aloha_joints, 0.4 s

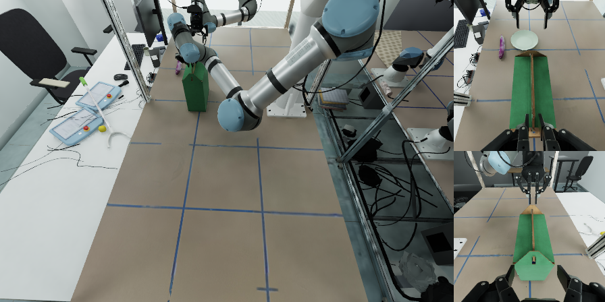R joints 65 -52 79 -29 153 0, 614 -178 339, 2 71 -71, 100 -3 0, 79. L joints -58 -143 -84 -100 -143 28, 621 71 339, -1 -44 -90, -100 3 0, 20. Camera 388 1115 996, 1 -56 -83, -100 -3 1
[-1.015, -2.491, -1.473, -1.753, -2.499, 0.494, 0.23, 1.129, -0.900, 1.383, -0.506, 2.666, -0.007, 0.90]

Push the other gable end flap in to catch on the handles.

[-1.060, -2.394, -1.436, -2.096, -2.603, 0.332, 0.23, 1.129, -0.900, 1.383, -0.506, 2.666, -0.007, 0.90]
